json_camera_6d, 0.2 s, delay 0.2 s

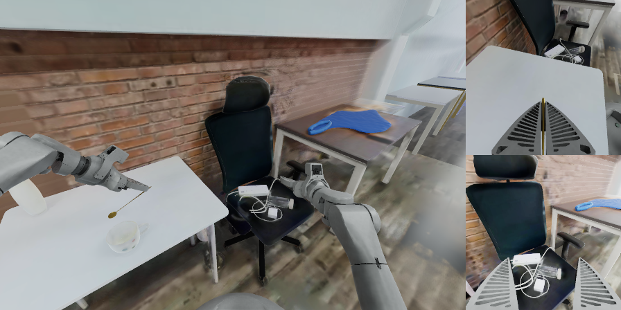R 276 104 818, 2 -10 100, 100 1 -2, 119. L -351 131 748, 37 41 83, 81 30 -51, 5. Base. Camera 637, 0 -86 -51
{"right": {"position": [0.276, 0.104, 0.818], "rotation": [0.008, -0.995, -0.096, 1.000, 0.010, -0.019], "gripper": 0.119}, "left": {"position": [-0.351, 0.131, 0.748], "rotation": [0.458, -0.863, 0.216, 0.807, 0.301, -0.507], "gripper": 0.005}, "base": [0.000, 0.000, 0.000]}

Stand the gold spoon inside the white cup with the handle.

{"right": {"position": [0.276, 0.104, 0.818], "rotation": [0.009, -0.995, -0.095, 1.000, 0.010, -0.018], "gripper": 0.119}, "left": {"position": [-0.350, 0.125, 0.734], "rotation": [0.425, -0.892, 0.154, 0.812, 0.301, -0.501], "gripper": 0.000}, "base": [0.000, 0.000, -0.001]}
